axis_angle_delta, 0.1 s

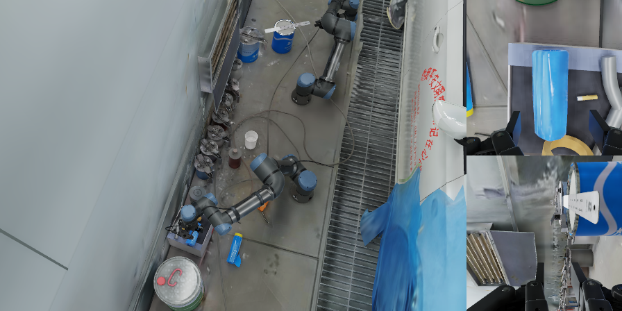R -78 -885 248, 94 34 2, 2 1 -100, 28. L 664 773 291, 0 -1 -100, 98 -22 0, 69. Camera 433 1405 2482, 1 -45 -89, -100 -7 2

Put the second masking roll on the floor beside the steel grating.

right gripper: 2.8
left position: -0.1 0.0 -3.9; rotation: 0.78 -0.39 -0.48 0.1; gripper: 6.9
